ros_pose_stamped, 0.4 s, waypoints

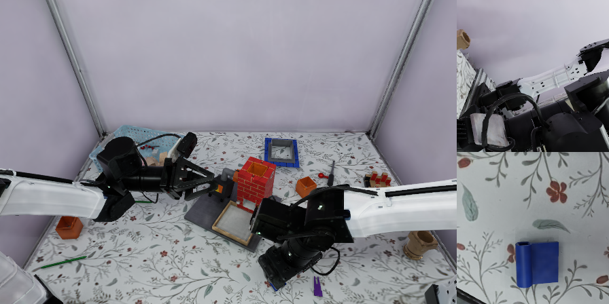R 113 -97 91, 17 13 -98, 54 -84 -2, 77. L 213 65 264, -10 -99 4, -44 8 89, 61. Camera -184 17 678, 77 1 -64, 1 -100 -1
right_pose: {position: {x: 0.1130, y: -0.0967, z: 0.0913}, orientation: {x: -0.955, y: -0.279, z: -0.099, w: 0.037}}
right_gripper: {position: 0.0775}
left_pose: {position: {x: 0.2134, y: 0.0653, z: 0.2643}, orientation: {x: 0.664, y: -0.192, z: 0.129, w: 0.711}}
left_gripper: {position: 0.0615}

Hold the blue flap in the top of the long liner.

right_pose: {position: {x: 0.1117, y: -0.1016, z: 0.0835}, orientation: {x: -0.958, y: -0.273, z: -0.083, w: 0.025}}
right_gripper: {position: 0.0772}
left_pose: {position: {x: 0.2219, y: 0.0762, z: 0.2594}, orientation: {x: 0.652, y: -0.153, z: 0.119, w: 0.733}}
left_gripper: {position: 0.0617}
